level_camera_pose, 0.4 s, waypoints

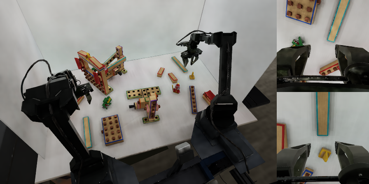R 352 751 892, -1 100 -4, 92 2 39, 50. L -280 657 472, 8 100 5, -84 9 -53, 49. Camera 828, -1 76 65, 100 1 0
R588688473499600496592502539050 L430664368508600505416509447049

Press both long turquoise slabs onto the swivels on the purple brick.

R587690476500600500592500539050 L421688372500600501404500472050
